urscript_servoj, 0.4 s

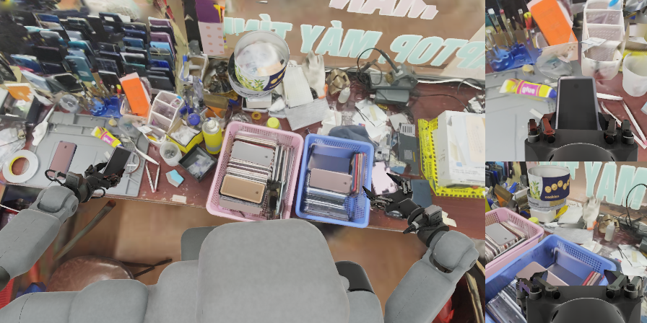R joints 84 -74 -86 117 3 -29 -79, 303 -445 226, 75 31 -58, 40 -92 2, 89. L joints -2 -3 72 -97 -70 9 8, 446 412 103, 60 -28 -75, -42 -91 0, 67. Camera 60 -12 1322, 29 -2 -96, -7 -100 0
servoj([1.4635, -1.2835, -1.5072, 2.0470, 0.0604, -0.5075, -1.3779]) # right
rq_move(0) # right
servoj([-0.0270, -0.0514, 1.2588, -1.6977, -1.2272, 0.1623, 0.1368]) # left
rq_move(64) # left

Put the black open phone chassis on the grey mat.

servoj([-0.0162, -0.0767, 1.2652, -1.5453, -1.2898, 0.1262, 0.1757]) # left
rq_move(181) # left
